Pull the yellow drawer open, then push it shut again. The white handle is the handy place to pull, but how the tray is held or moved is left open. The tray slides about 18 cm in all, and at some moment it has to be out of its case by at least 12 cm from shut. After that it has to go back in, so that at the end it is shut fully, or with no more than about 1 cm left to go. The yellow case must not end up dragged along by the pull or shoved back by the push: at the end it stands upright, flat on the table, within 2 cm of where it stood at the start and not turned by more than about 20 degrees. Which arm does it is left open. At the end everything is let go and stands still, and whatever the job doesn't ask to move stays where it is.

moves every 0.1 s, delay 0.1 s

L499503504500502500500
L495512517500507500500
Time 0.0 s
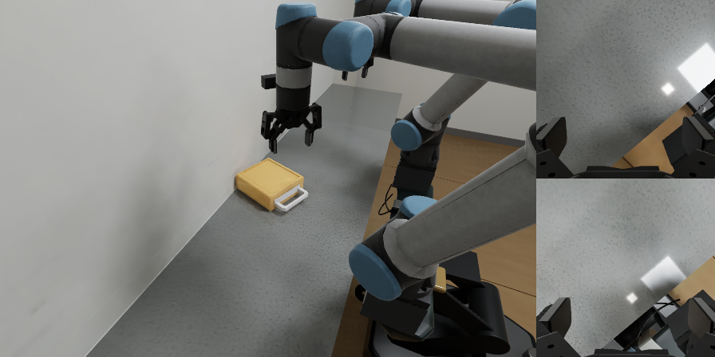C536 R589597555501600499593500538085 L515594409502600499593499538085

L491525536500514500500
L488543558500523500500
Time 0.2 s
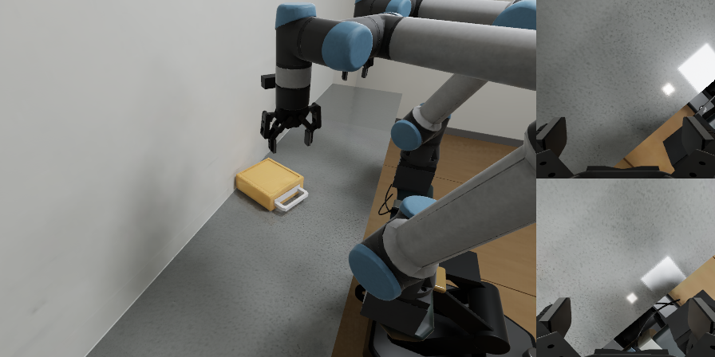C536 R589597555501600499593500538085 L514595412501600500594499535085

L488562578500532500500
L492580595500540500500
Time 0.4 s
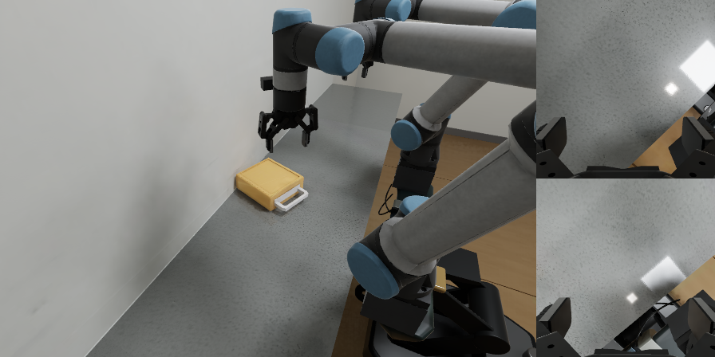C536 R589597555501600499593500538085 L513600419501600500597499525085

L496568577500533500500
L503580583500537500500
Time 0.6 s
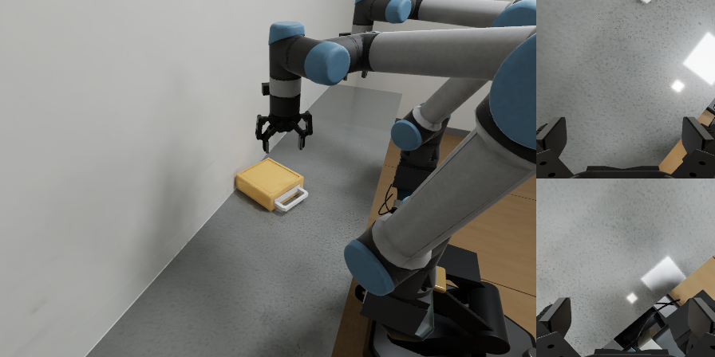C536 R589597555501600499593500538085 L511609431501600500600499509085

L513590585500541500500
L513574567500533500500
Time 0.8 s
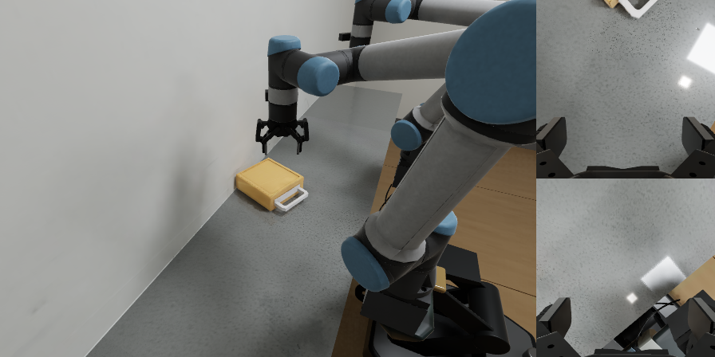C536 R589597555501600499593500538085 L511618440501600500600499495085

L522586571500538500500
L530593569500541501500
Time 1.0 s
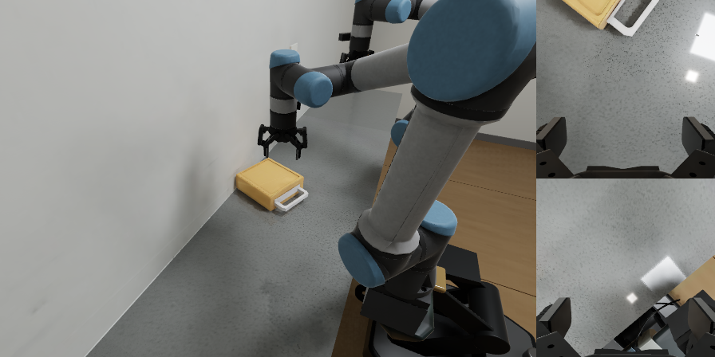C536 R589597555501600499593500538085 L513627449501600500598499480085

L538602568500544501500
L533582552500535501500
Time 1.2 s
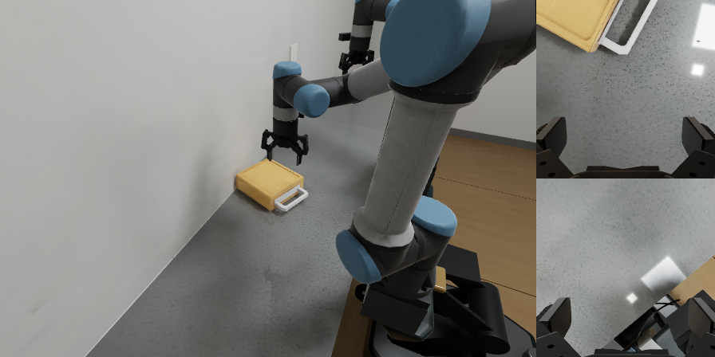C536 R589597555501600499593500538085 L516638458501600500593500463085

L536581544499534500500
L536574535499532500500
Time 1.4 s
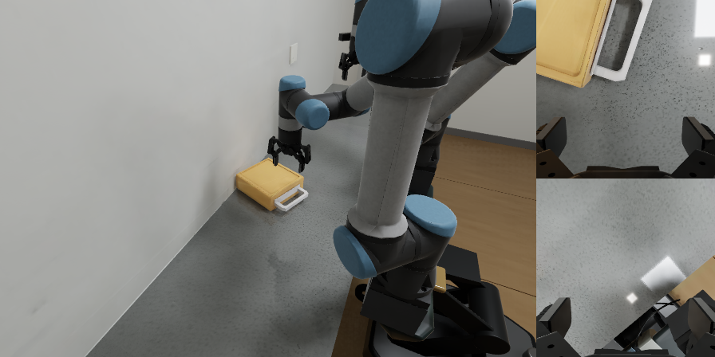C536 R589597555501600499593500538085 L520649465500600501586500449085

L535568529499529500500
L529555521499523500500
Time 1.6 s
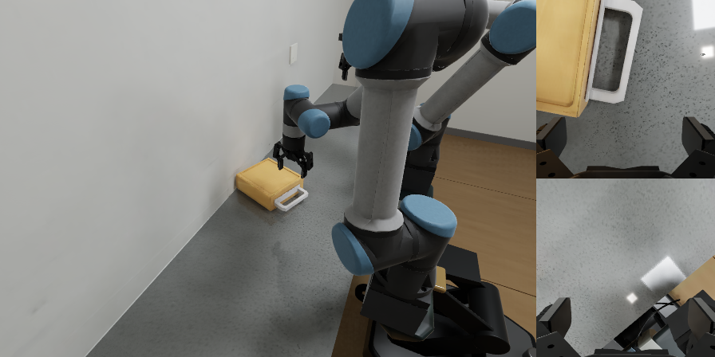C536 R589597555501600499593500538085 L524657469500600500579500439085

L521538512499516500500
L513523506499510500500
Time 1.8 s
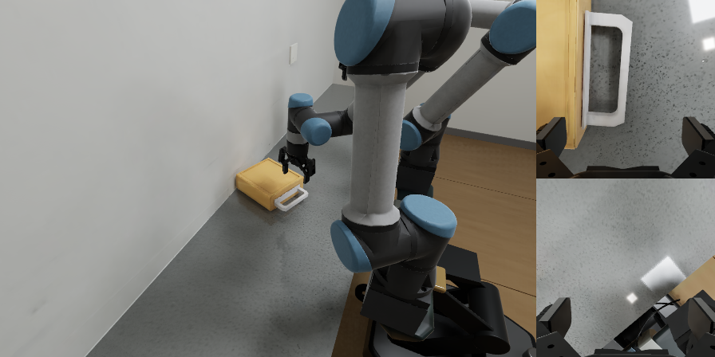C536 R589597555501600499593500538085 L527663472500600500573500432085

L508513501499505500500
L505507499
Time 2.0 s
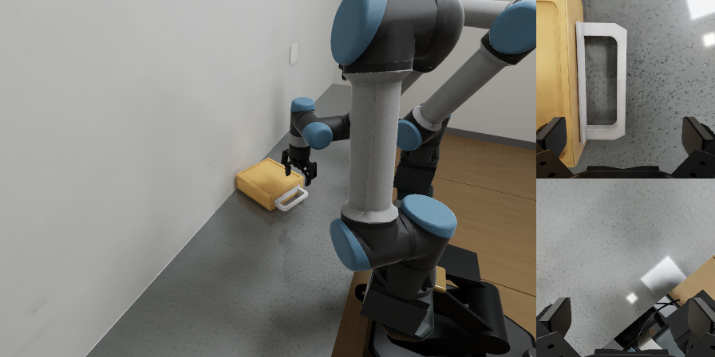C536 R589597555501600499593500538085 L529665473500600500571500429085

L503505498
L502503498
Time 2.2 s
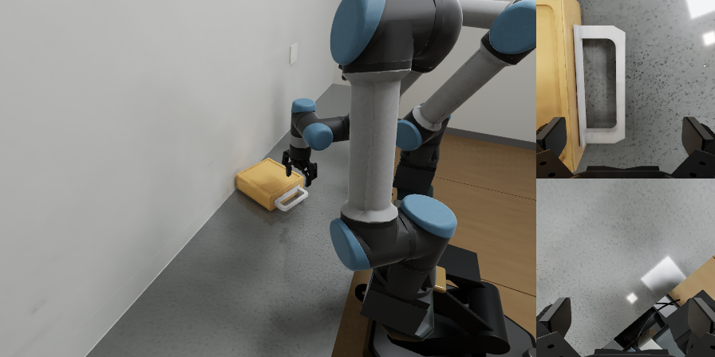C536 R589597555501600499593500538085 L529666473500600500570500429085

L501503498
L501502498
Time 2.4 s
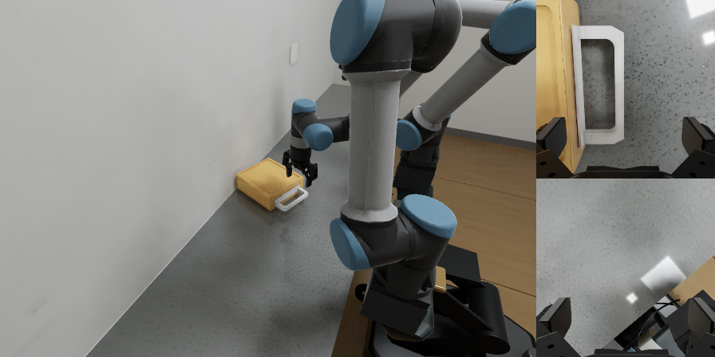C536 R589597555501600499593500538085 L529666473500600500570500429085

hold
hold
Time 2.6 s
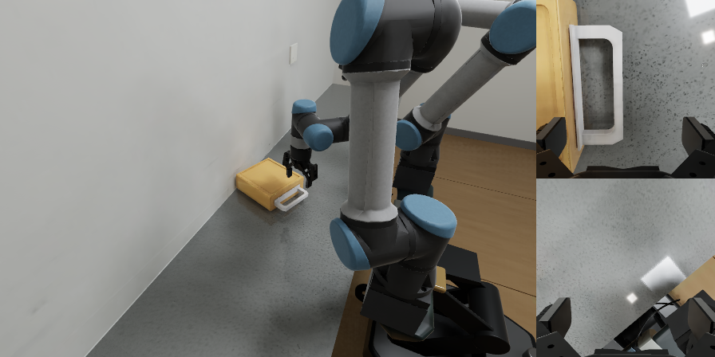C536 R589597555501600499593500538085 L529667473500600499570499428085

hold
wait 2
L500505503501500500460
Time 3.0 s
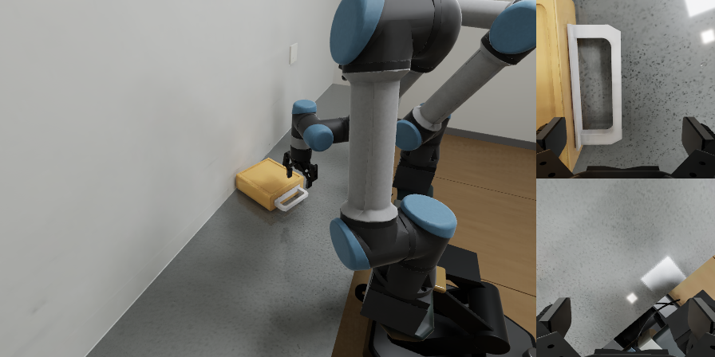C536 R589597555501600499593500538085 L529667472500600499570499428085

L500510505501500500460
L500511505501500500460
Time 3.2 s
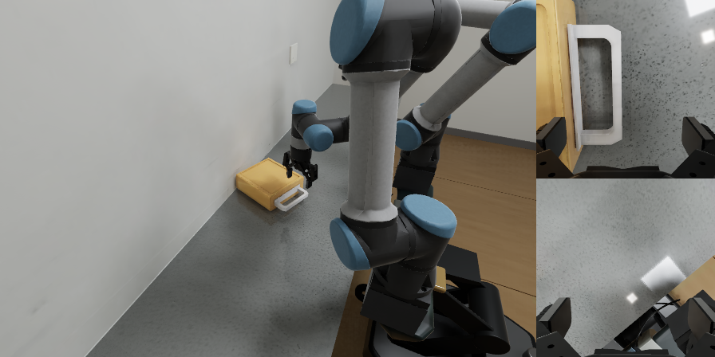C536 R589597555501600499593500538085 L529667473500600500570500428085

L501515505
L501518505500499500460
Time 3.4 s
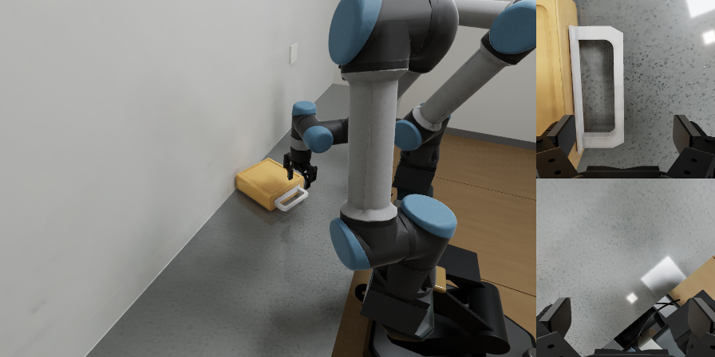C536 R589597555501600499593500538085 L529669473500600500570500428057

L501517504500499500475
L501519504500499500487
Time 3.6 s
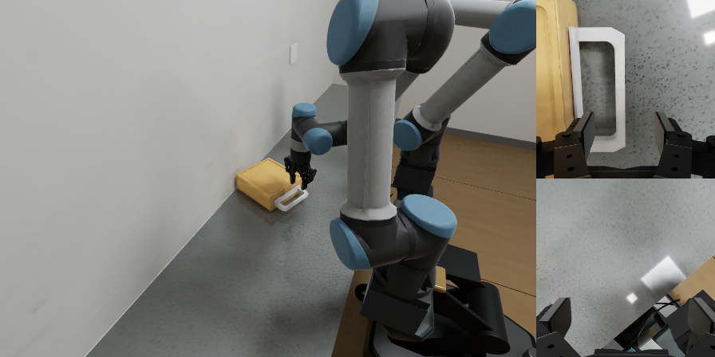C536 R589597555501600499593500538085 L529671474500600500570500428045

L501520503500499500487
L501519503
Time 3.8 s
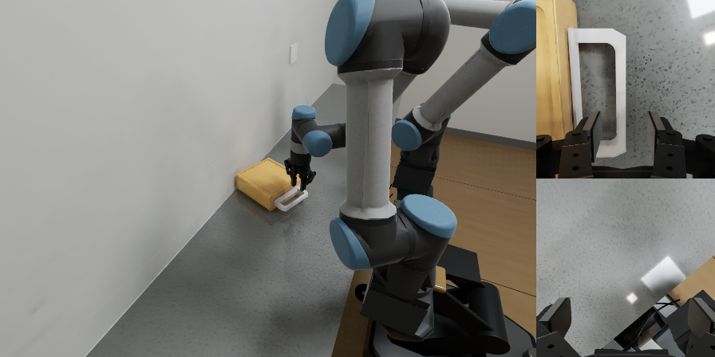C536 R589597555501600499593500538085 L530673474500600500570500429032

L501520502
L501521502
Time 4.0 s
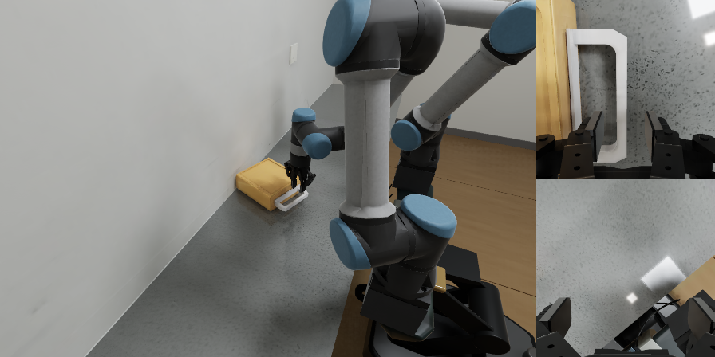C536 R589597555501600499593500538085 L530675475500600500570500429032

L501522501
L500522501
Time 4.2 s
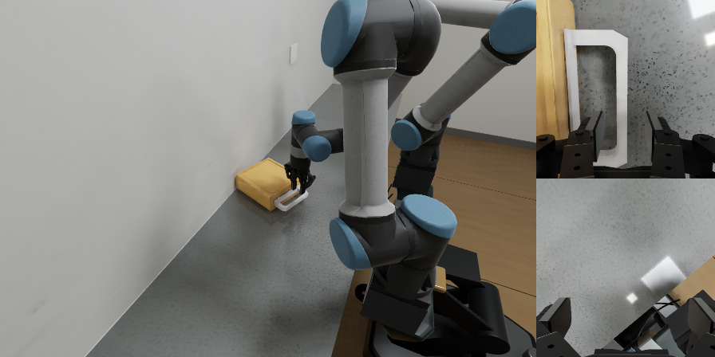C536 R589597555501600499593500538085 L530678475500600500570500429032

L500521500
L500519500
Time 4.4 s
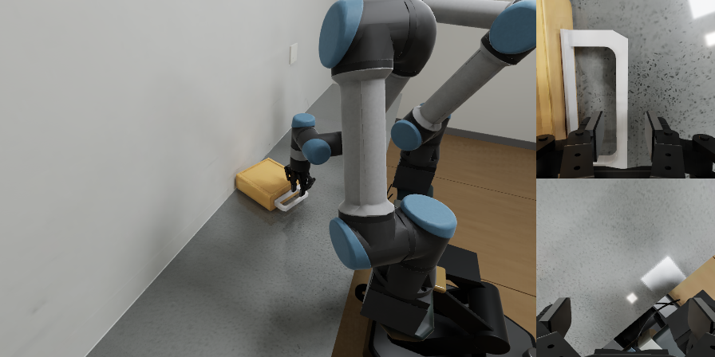C536 R589597555501600499593500538085 L530680475500600500570500429032

L500517500
L500516500
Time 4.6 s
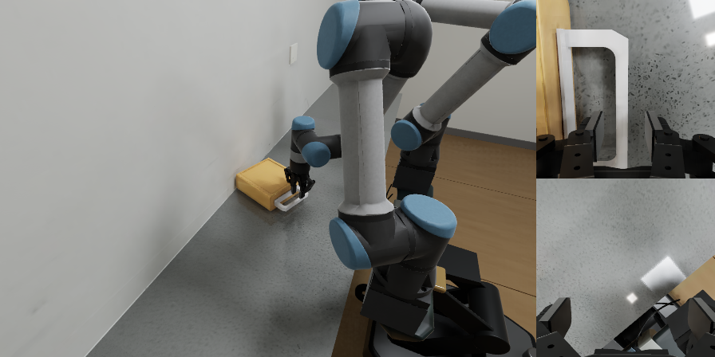C536 R589597555501600499593500538085 L530683475500600500570500429032

L500514500
L500512500
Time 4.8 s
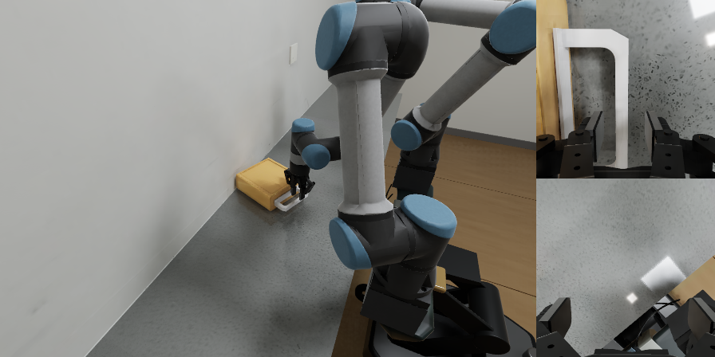C536 R589597555501600499593500538085 L530684475500600500570500429032

L500511500
L500510500
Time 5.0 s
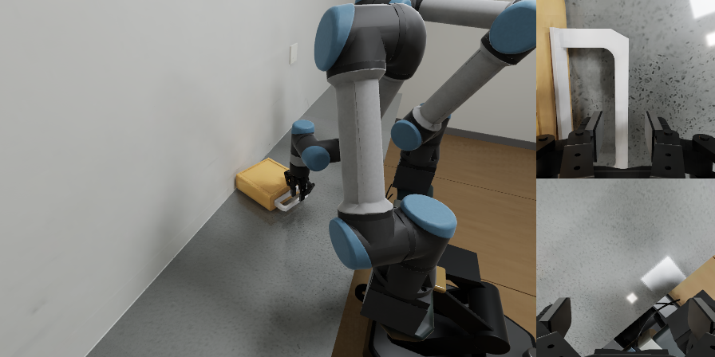C536 R589597555501600499593500538085 L530686475500600500570500429032

L500509500
L500509500
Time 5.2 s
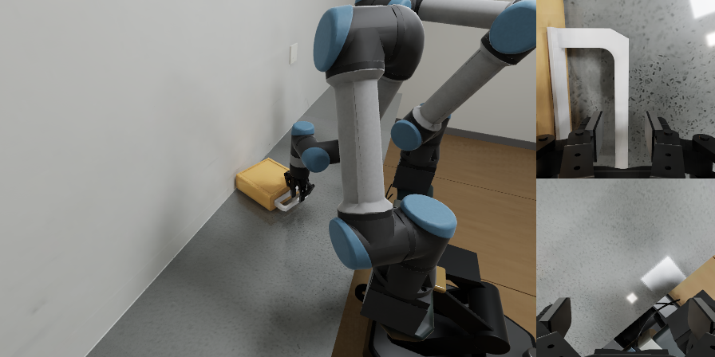C536 R589597555501600499593500538085 L530687475500600500570500429032

L500508500
L500507500
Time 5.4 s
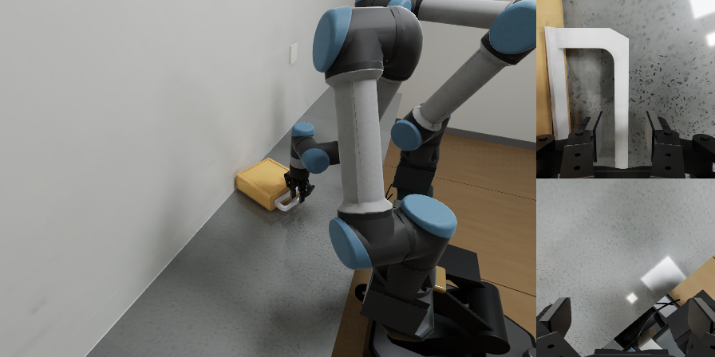C536 R589597555501600499593500538085 L530688475500600500570500429032

L500507500
L500506500
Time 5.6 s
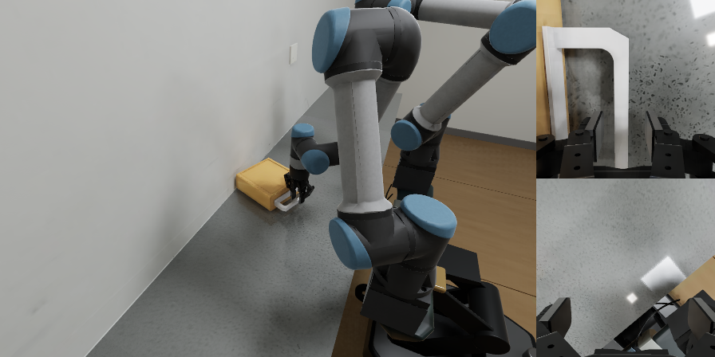C536 R589597555501600499593500538085 L530689475500600500570500429032

L500506500
L500505500
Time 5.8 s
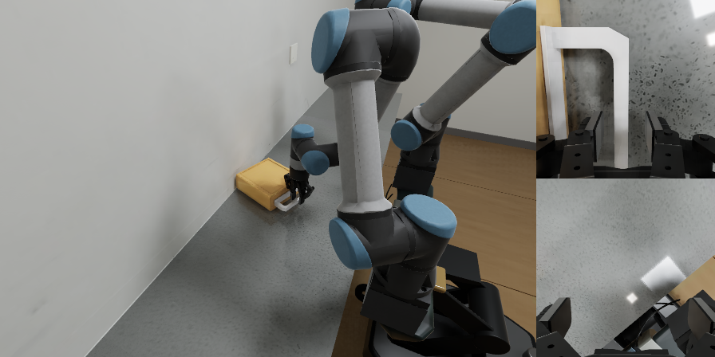C536 R589597555501600499593500538085 L530689475500600500570500429032

L500505500
L500505500
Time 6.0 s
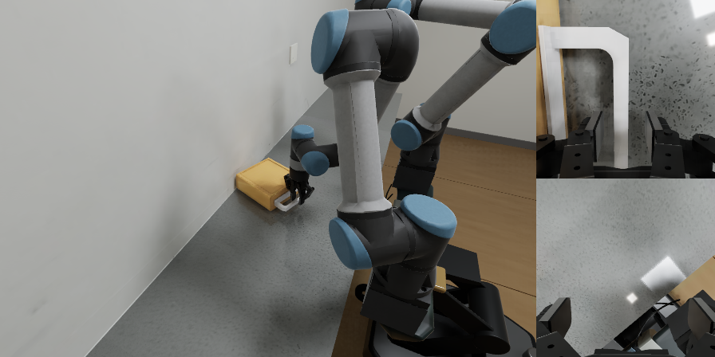C536 R589597555501600499593500538085 L530690475500600500570500429032

L500505500
L500505500
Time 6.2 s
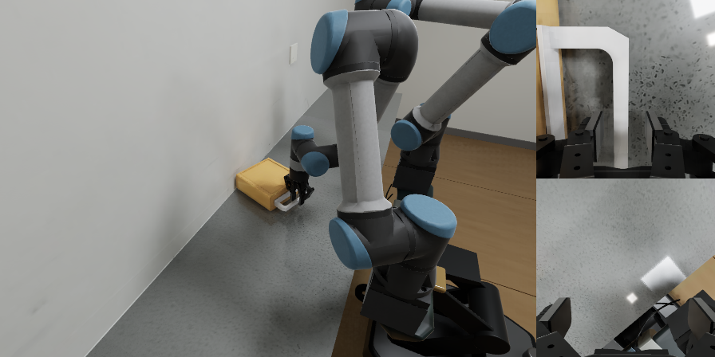C536 R589597555501600499593500538085 L530691475500600500570500429032

L500504500
L500504500
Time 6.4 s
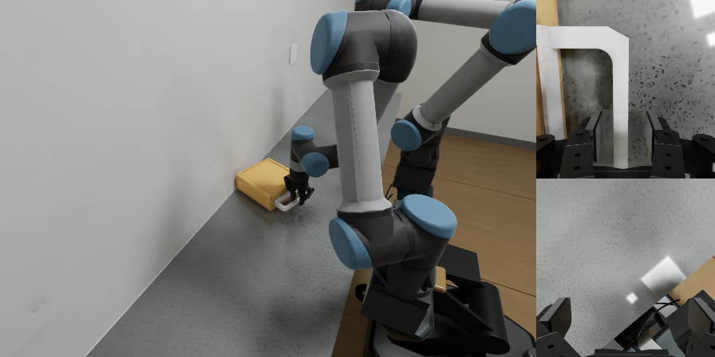C536 R589597555501600499593500538085 L530691475500600500570500429032

L500504500
L500504500
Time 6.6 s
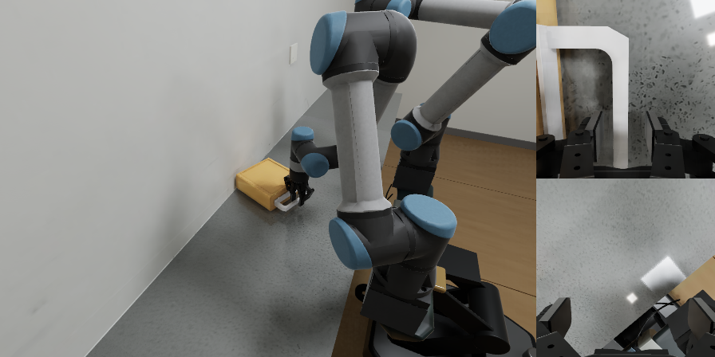C536 R589597555501600499593500538085 L530691475500600500570500429032

L500503500
L500502500
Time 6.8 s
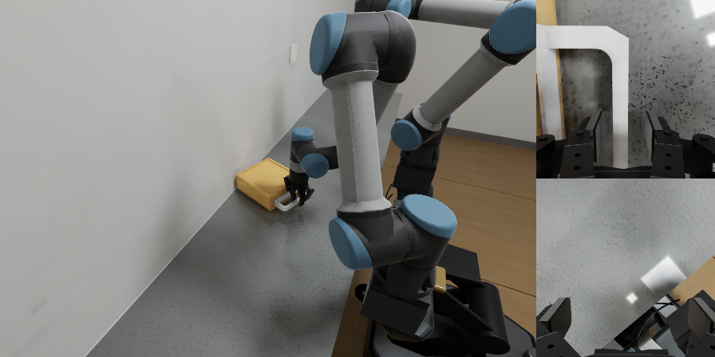C536 R589597555501600499593500538085 L530692475500600500570500429032

L500502500500500500468
L500502500500500500468
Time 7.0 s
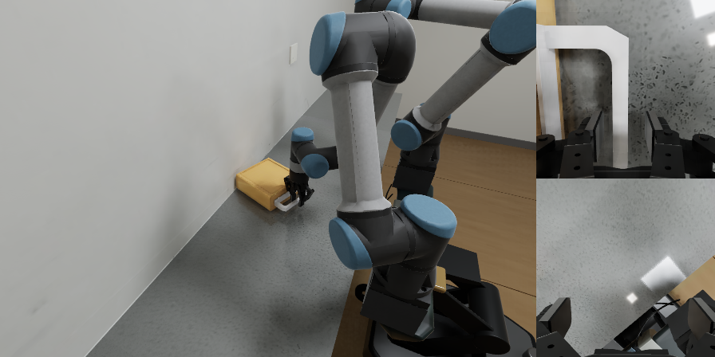C536 R589597555501600499593500538085 L530692475500600500570500429032

L500501500500500500468
hold
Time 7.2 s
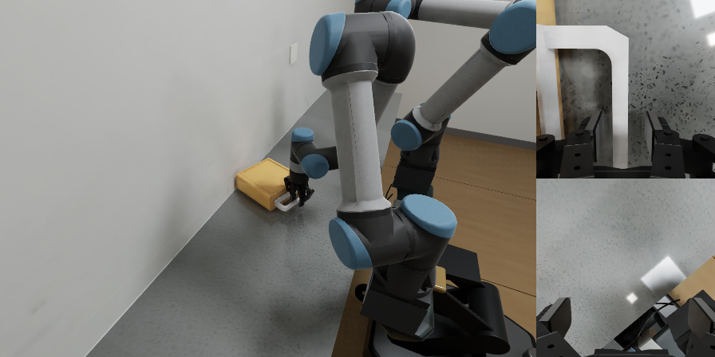C536 R589597555501600499593500538085 L530692475500600500570500429019

L500500500500500500481
L500500500500500500489
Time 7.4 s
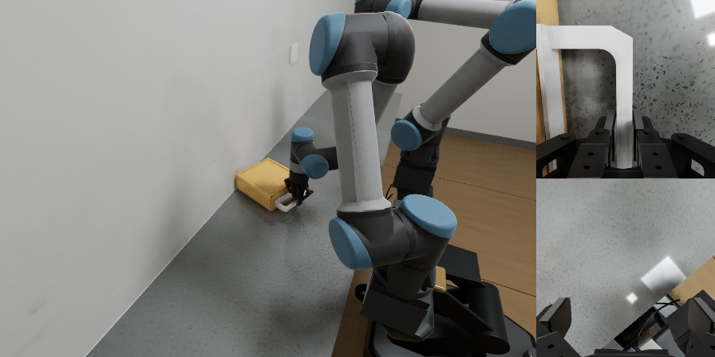C536 R589597555501600499593500538085 L530692475500600500570500429011

L500500500500500500489
L504500496500500500489
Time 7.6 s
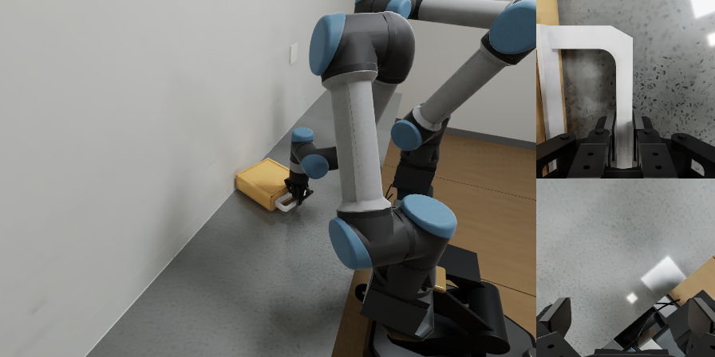C536 R589597555501600499593500538085 L530692475500600500570500429011

L508500492
L513500487
L515500484
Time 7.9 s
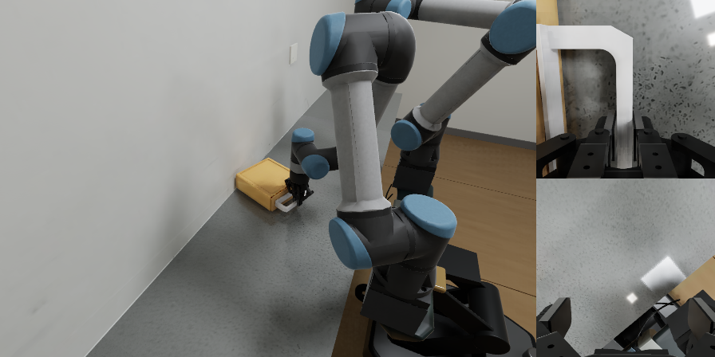C536 R589597555501600499593500538085 L531693474500600500570500429011

L517500483
L518500482
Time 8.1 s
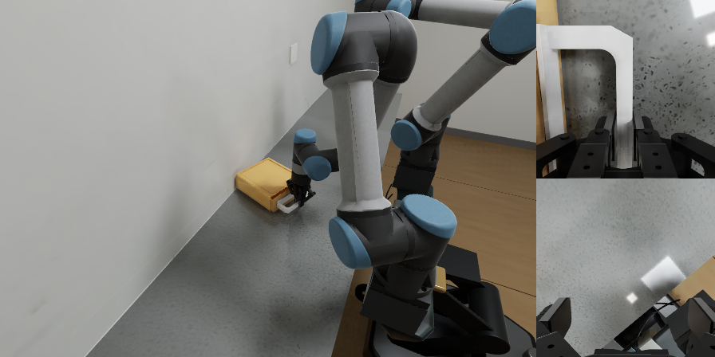C536 R589597555501600499593500538085 L533693472500600500570500429011

L518499482
L516499483
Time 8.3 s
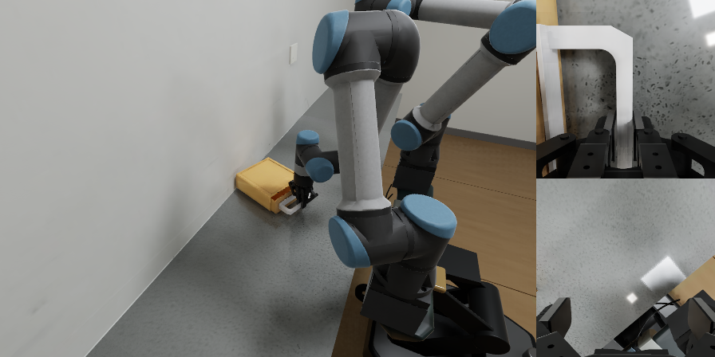C536 R589597555501600499593500538085 L535693470500600500570500429011

L516499483
L516499483
